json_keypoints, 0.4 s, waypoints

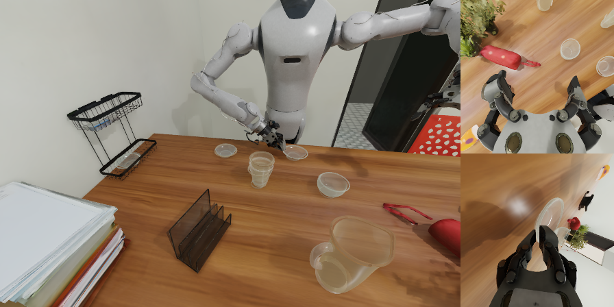R 241 18 48, 9 76 -65, 9 64 76, 6. L 435 413 302, 52 -33 -79, -54 -84 0, 113. Camera 1023 -32 565, -78 -22 -58, -25 97 -4
{"right": {"points": [229.5, -73.0, 125.2, 239.4, 9.4, 37.5, 241.8, 26.3, 57.6]}, "left": {"points": [372.6, 453.2, 396.3, 399.1, 357.4, 301.7, 471.0, 469.3, 302.0]}}

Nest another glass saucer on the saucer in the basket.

{"right": {"points": [230.4, -73.1, 142.9, 240.8, 11.6, 57.9, 242.5, 24.3, 73.2]}, "left": {"points": [372.6, 453.3, 396.1, 399.0, 357.2, 301.5, 471.2, 469.6, 301.8]}}
